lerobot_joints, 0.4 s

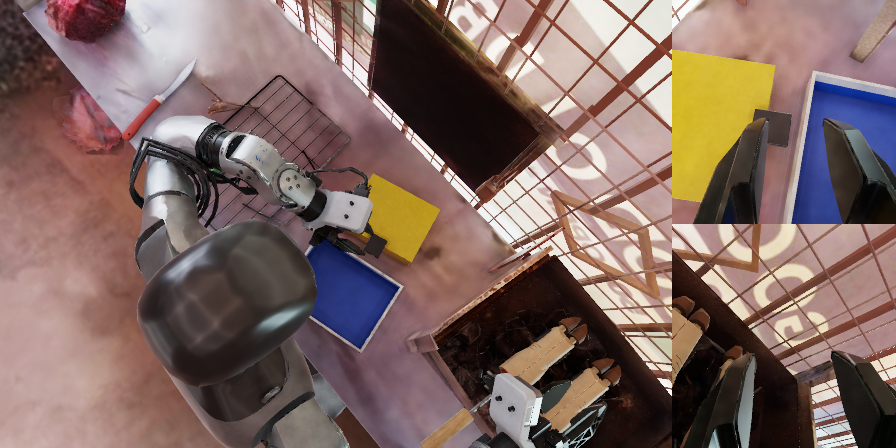R joints 13 -54 -43 -50 14 42 15, 282 -305 251, 99 -11 -11, 2 -61 79, 42. L joints -50 67 -26 -42 -91 60 9, 226 25 119, 32 -70 -64, -89 -46 6, 31. Camera 89 -77 867, 16 20 -97, 78 -63 0
{"right_j1.pos": 13.1, "right_j2.pos": -53.6, "right_j3.pos": -42.8, "right_j4.pos": -50.1, "right_j5.pos": 13.7, "right_j6.pos": 41.6, "right_j7.pos": 15.4, "right_grip.pos": 52, "left_j1.pos": -50.3, "left_j2.pos": 66.5, "left_j3.pos": -26.0, "left_j4.pos": -41.7, "left_j5.pos": -91.1, "left_j6.pos": 59.5, "left_j7.pos": 8.7, "left_grip.pos": 37}

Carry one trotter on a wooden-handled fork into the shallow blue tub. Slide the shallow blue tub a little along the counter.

{"right_j1.pos": 20.4, "right_j2.pos": -46.3, "right_j3.pos": -36.4, "right_j4.pos": -53.6, "right_j5.pos": 0.2, "right_j6.pos": 29.0, "right_j7.pos": 3.9, "right_grip.pos": 51, "left_j1.pos": -68.3, "left_j2.pos": 46.2, "left_j3.pos": -44.1, "left_j4.pos": -27.1, "left_j5.pos": -91.9, "left_j6.pos": 72.0, "left_j7.pos": 19.4, "left_grip.pos": 37}
